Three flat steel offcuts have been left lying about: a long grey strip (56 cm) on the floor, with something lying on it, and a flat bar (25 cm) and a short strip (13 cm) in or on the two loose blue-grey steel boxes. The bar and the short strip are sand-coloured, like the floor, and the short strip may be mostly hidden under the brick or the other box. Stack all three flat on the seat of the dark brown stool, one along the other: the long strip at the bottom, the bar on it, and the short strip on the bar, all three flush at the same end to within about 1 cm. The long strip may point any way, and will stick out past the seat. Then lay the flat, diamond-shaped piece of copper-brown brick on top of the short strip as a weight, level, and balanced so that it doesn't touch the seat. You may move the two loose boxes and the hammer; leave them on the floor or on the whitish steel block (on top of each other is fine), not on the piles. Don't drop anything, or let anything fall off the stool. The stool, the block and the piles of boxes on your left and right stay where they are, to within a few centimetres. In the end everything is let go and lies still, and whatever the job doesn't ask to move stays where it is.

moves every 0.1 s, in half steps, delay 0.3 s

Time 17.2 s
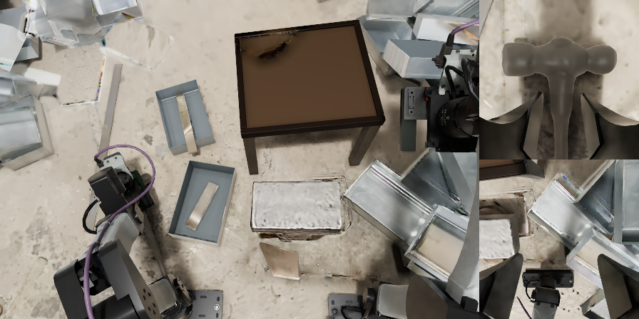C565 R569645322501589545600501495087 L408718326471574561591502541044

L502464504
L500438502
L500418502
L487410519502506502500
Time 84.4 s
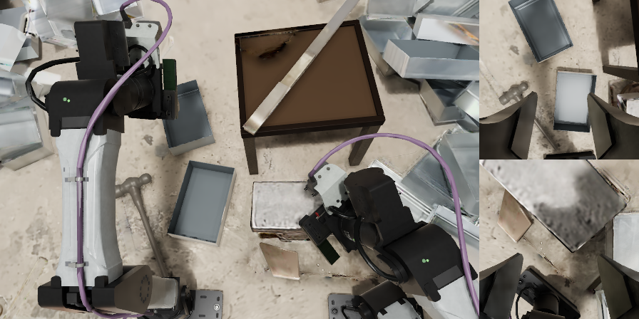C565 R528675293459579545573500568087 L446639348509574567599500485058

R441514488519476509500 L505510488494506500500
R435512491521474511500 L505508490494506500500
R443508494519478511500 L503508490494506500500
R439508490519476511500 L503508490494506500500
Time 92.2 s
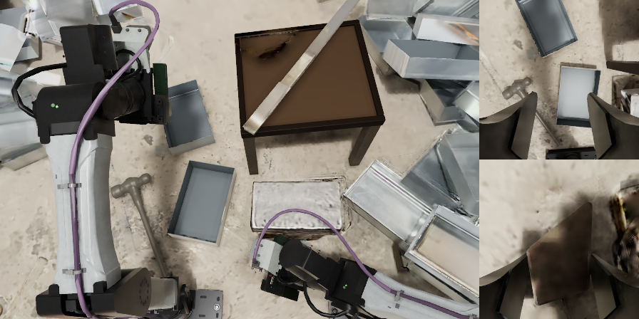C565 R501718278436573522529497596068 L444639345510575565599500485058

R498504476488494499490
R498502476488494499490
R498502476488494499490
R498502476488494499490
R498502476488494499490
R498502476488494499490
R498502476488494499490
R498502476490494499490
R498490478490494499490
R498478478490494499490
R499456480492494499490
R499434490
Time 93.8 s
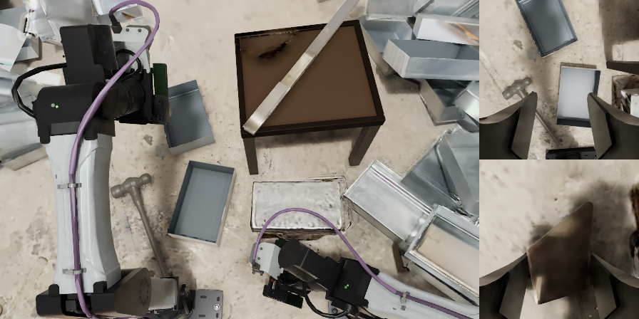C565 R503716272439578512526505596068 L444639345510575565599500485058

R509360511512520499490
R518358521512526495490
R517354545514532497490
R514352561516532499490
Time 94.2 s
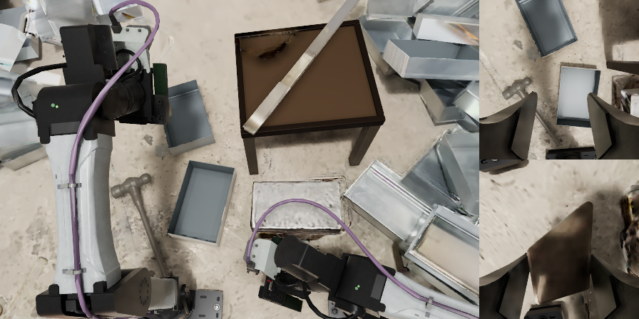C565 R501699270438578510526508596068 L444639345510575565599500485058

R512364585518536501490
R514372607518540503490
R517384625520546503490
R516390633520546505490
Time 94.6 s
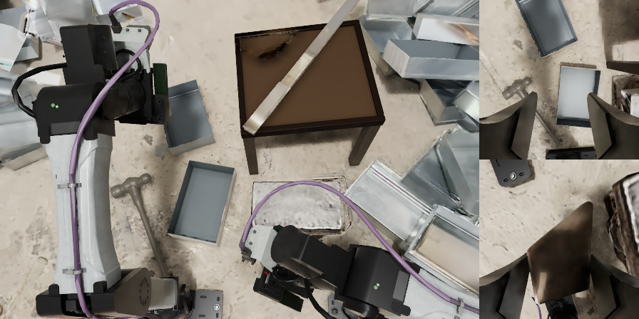C565 R501678272441579515535509593068 L444639345510575565599500485058

R515404623522538502490
R514416615524534502490
R514424605524530502490
R516428605524532500490
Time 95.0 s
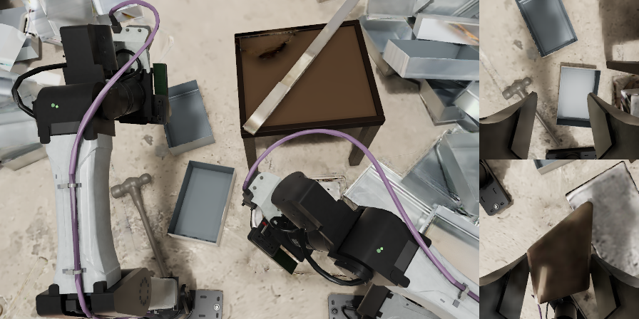C565 R502664286446579527555509583068 L444639345510575565599500485058

R516428611524534500490
R516428613524536500490
R518432617524538500490
R518434617524538498490
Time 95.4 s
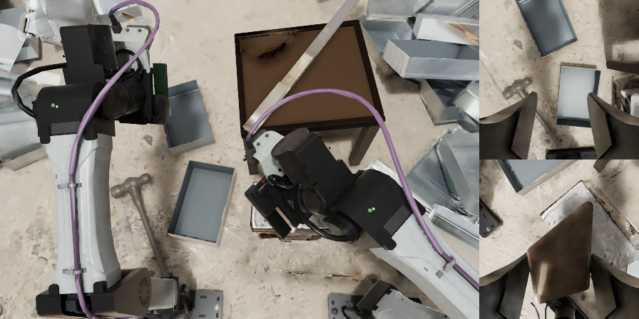C565 R503657301451580536568509572068 L444639345510575565599500485058

R520434619524540498490
R517438619526540498490
R517442619526540498490
R516444613526538498490
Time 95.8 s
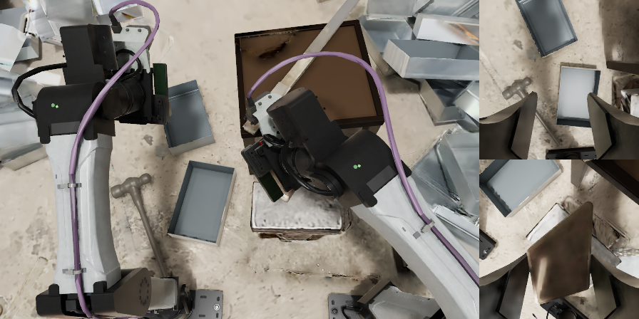C565 R502652315458580543578508562068 L444639345510575565599500485058

R514446611528534498490
R511448603528530500490
R513450593530526500490
R512448585530522500490
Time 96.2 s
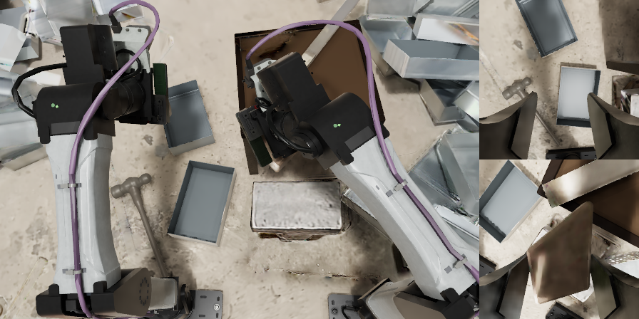C565 R501650330464579549586508550068 L444639345510575565599500485058

R514446579530520500490
R515442569532518502490
R518452559528516500490
R520458553528514498490
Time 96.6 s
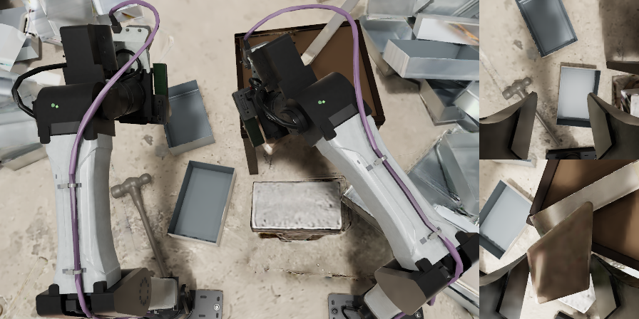C565 R499650338468579552589507544068 L444639345510575565599500485058

R518464555526514496490
R518466555526514496490
R518468555526514496490
R520466555526514496490
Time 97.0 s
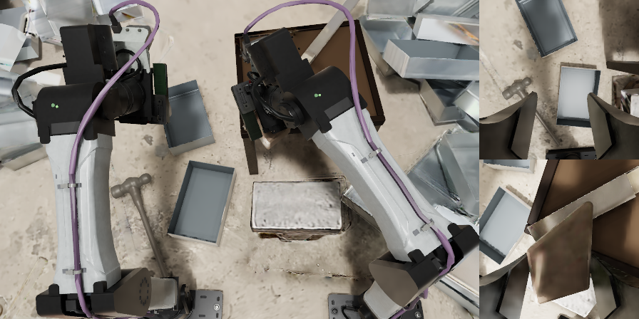C565 R499650341469579553590507542068 L444639345510575565599500485058

R520462553528514498490
R520460553528512498490
R520460553528512498490
R520462551528512498490
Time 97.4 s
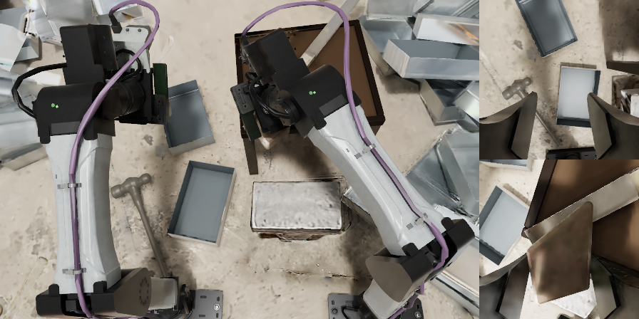C565 R498653341470580551591507542068 L444639345510575565599500485058

R518460551528512498490
R518460549528512496490
R515462545526510496490
R511466537522508498490
R506470528518504499490
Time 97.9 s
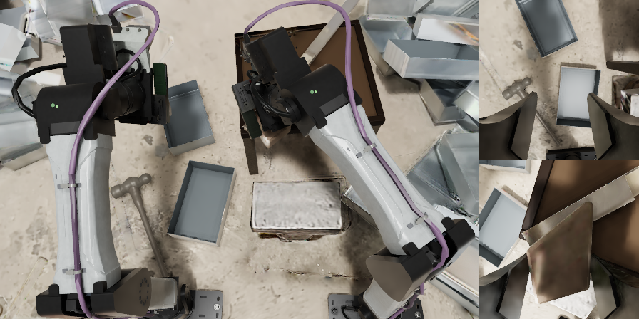C565 R499652342471580552591507541068 L444639345510575565599500485058

R503478518512502499490
R501486508508500499490
R500494502
hold
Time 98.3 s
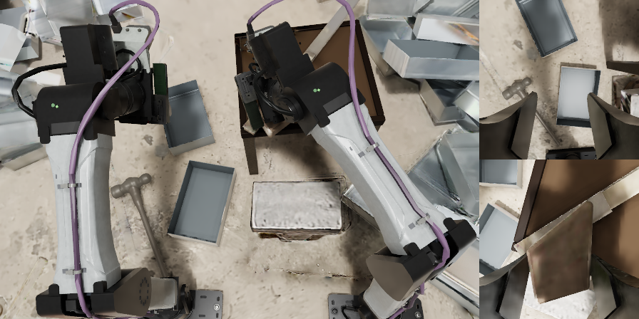C565 R501649347474575561593502537068 L444639345510575565599500485058

R500502496
R500502494
R500502494
R500502496
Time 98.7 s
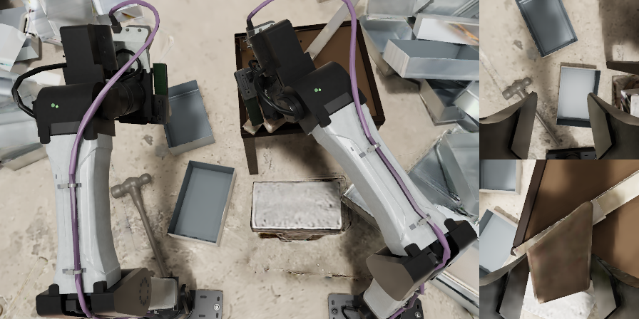C565 R501648349475574563593501537068 L444639345510575565599500485058

R500502496
R500502496
R500502496
R500502496
R500502496
R500502496
hold
R500498496
R498496496
R498496496
R491496513
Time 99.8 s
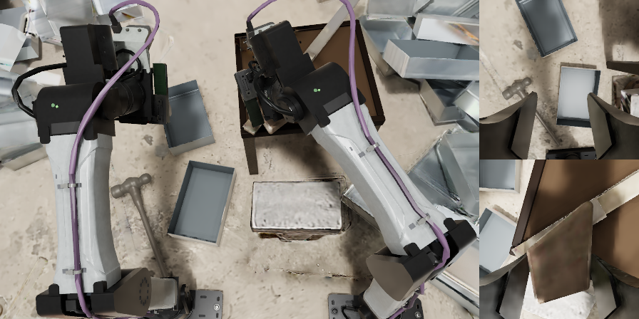C565 R501649349475574562593501537068 L444639346510575565599500485058

R484496523502500504490
R478496534
R475498540
R476506536
R482516527
R486520523
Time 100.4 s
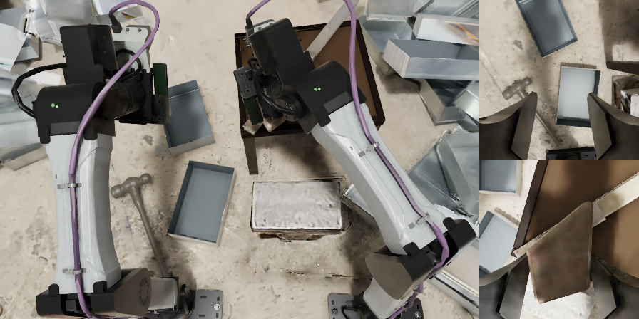C565 R501647349474573563593501537068 L444639346510575565599500485058

R486520523
R486518523
R487526519
R491534515494500498490
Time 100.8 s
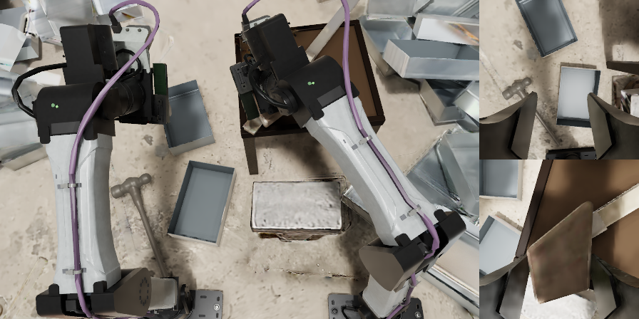C565 R499647352474573564593501537068 L444639346510575565599500485058

R491536513494500496490
R493532509492500497490
R493528511494500498490
R493528511494500498490
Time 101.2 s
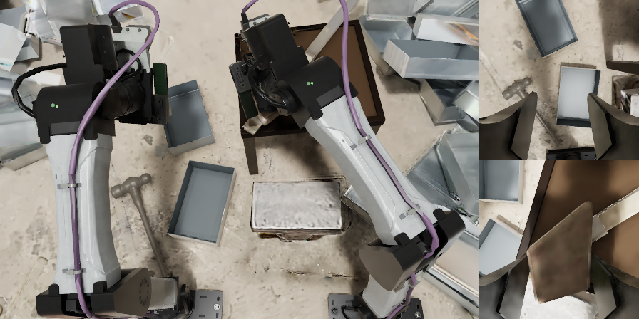C565 R498648353474572564593501537068 L444639346510575565599500485058

R493528511494500498490
R493526511494500498490
R493524511
R494520506
R498508504
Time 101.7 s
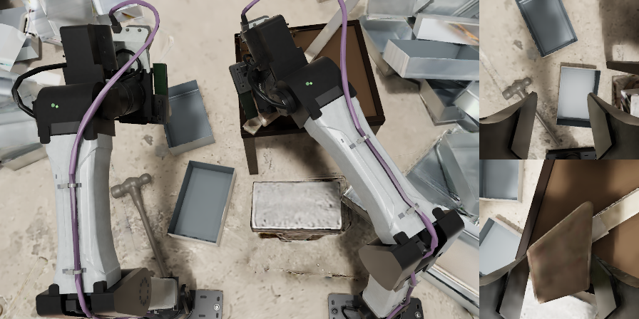C565 R498649353474572564593501537068 L444639346510575565599500485058

hold
R502494500
R502496500
R502496500
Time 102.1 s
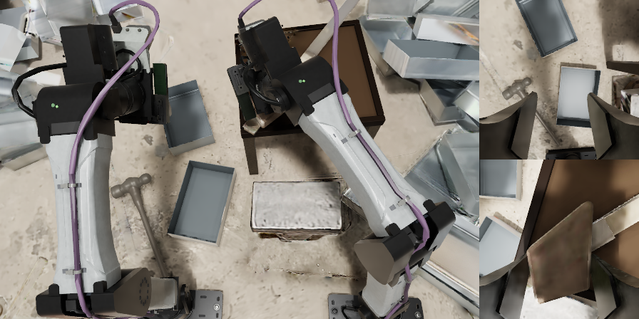C565 R497652354475574562593501537068 L444639346510575565599500485058

R502496500
R502496500
R502496498
R502496498
R502496498
R502496498
R500496498
R502496498
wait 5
R500498500
hold
R500502500
R500504500
R500506500
R500504500
R500500500
R500498500
R500500500
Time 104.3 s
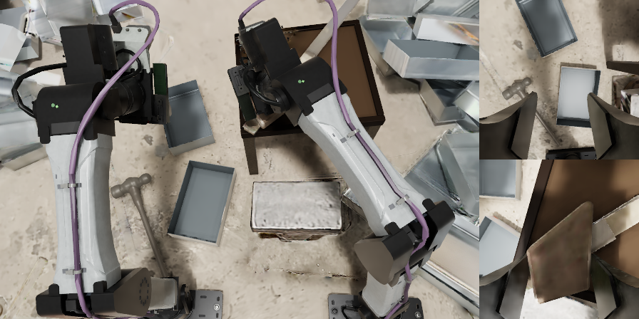C565 R497654354475575561593501537068 L444639346510575565599500485058

R500502498
R502504498
R502508496
R502508496
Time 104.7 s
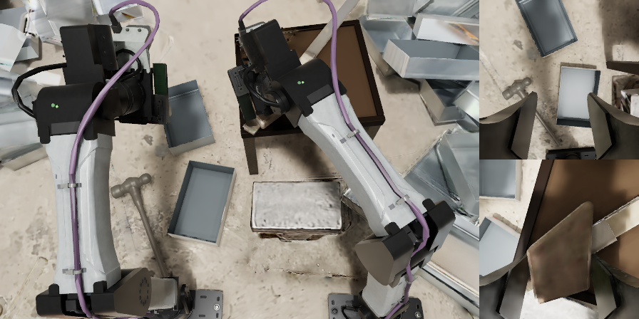C565 R497654355474574562593501537068 L444639346510575565599500485058

R502506498
R502508498
R502508498
R502508498
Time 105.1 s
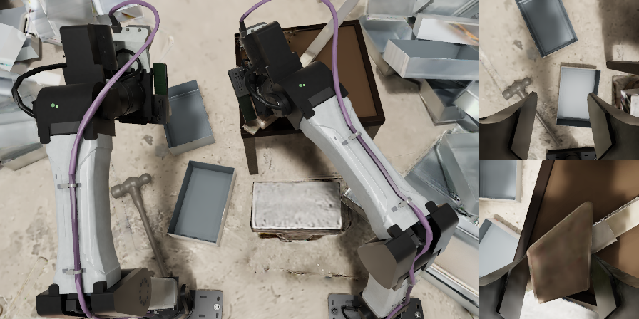C565 R497654355474573563593501537068 L444639346510575565599500485058

R502508498
R502506498
R502506498
R502506498
R502506498
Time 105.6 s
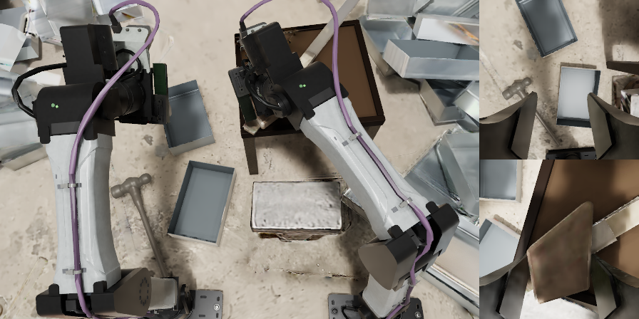C565 R497654355474573563593502537068 L444639346510575565599500485058

R502506498
R502506498
R502506498
R502506498
R502506498
R502506498
R502506498
R502506498
R502506498
R502506498
R502506498
R502506498
R502506498
R502506498
R502506498
R502504498
R502502498
R502500498498500498519
R500500498498500498519
R502500498498500498518
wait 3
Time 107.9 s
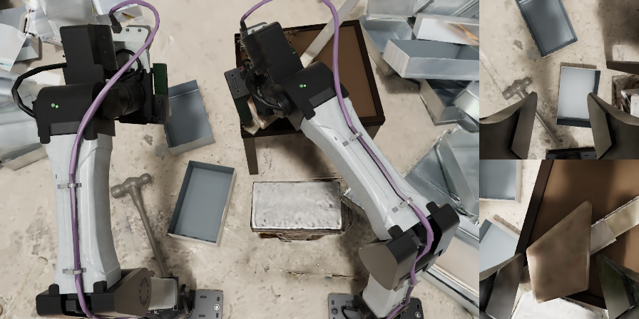C565 R497654355474573563593502537085 L444639346510575565599500485058

hold
R498484498
R496470500
R494452502
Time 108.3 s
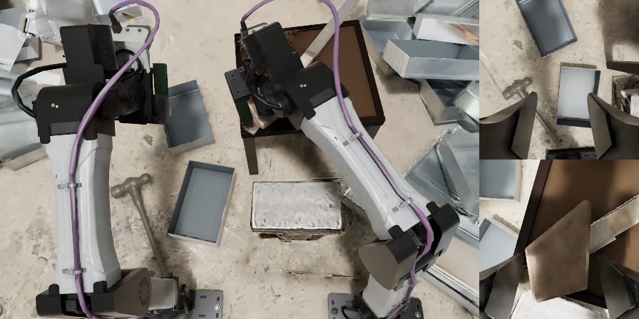C565 R498654354474574563593501537086 L444639346510575565599500485058

R496454502
R515462491496500496500
R537470479494502494500
R564488467494502494500
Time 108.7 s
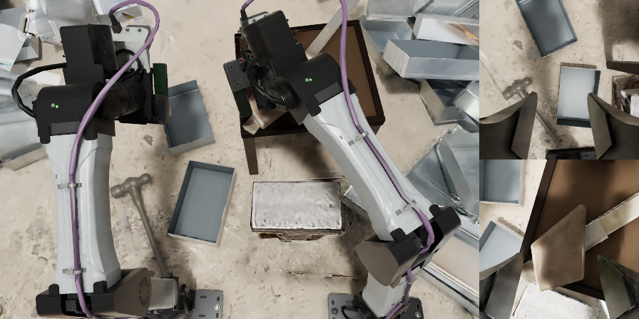C565 R497646355473571565593502537086 L444639346510575565599500485058

R580490464498502498500
R566490465
R561474462506496502500
R554470464510492503500
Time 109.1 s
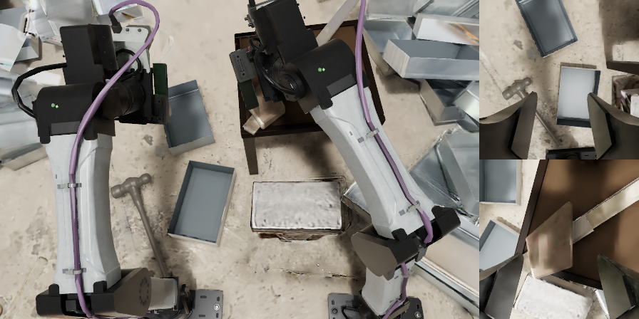C565 R503642354476573564594501534086 L444639346510575565599500485058

R556482464506492502500
R538484477508494503500
R527478486510494503500
R521482490508496503500
